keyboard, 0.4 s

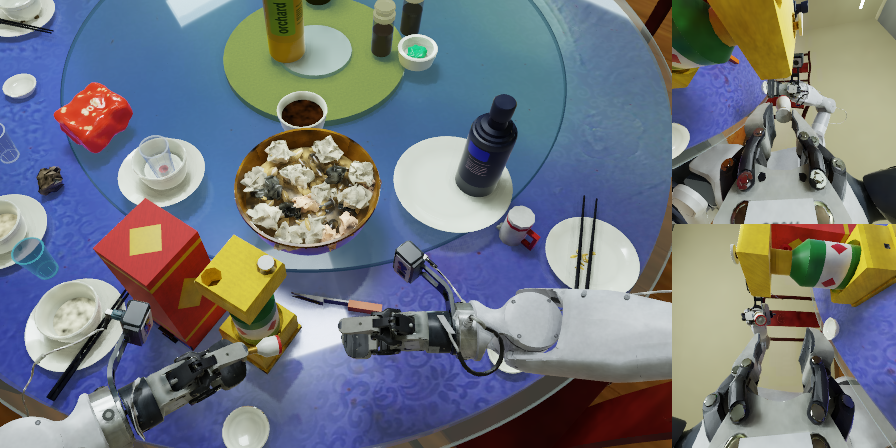R 13 709 257, -100 5 2, 5 99 9, 52. L -122 658 211, 81 20 55, 24 -97 0, 22. Camera 900, 0 85 52, 100 0 0

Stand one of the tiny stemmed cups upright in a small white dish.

R> a3 r7 s6 k4 e2 j3 L> d15 f16 w1 i1 q2 l6 x22
